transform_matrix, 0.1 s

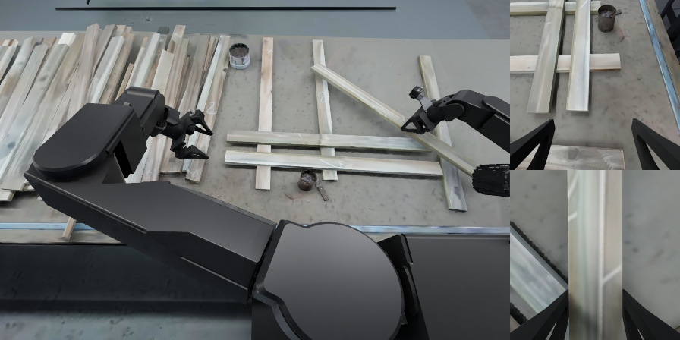R 526 -252 70, 28 28 -92, 69 -72 -2, 49. L 379 427 160, -3 -71 -70, -100 5 -1, 80. Camera -3 277 752, 45 1 -89, 1 -100 -1
right matrix: 0.670 0.689 0.276 0.526 0.629 -0.724 0.283 -0.252 0.395 -0.017 -0.919 0.070; gripper: 0.049
left matrix: -0.045 -0.999 -0.031 0.379 -0.703 0.053 -0.709 0.427 0.709 -0.010 -0.705 0.160; gripper: 0.080

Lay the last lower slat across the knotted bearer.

right matrix: 0.594 0.758 0.269 0.542 0.684 -0.652 0.326 -0.221 0.423 -0.010 -0.906 0.083; gripper: 0.006
left matrix: -0.045 -0.999 -0.032 0.379 -0.703 0.054 -0.709 0.427 0.710 -0.009 -0.704 0.160; gripper: 0.081
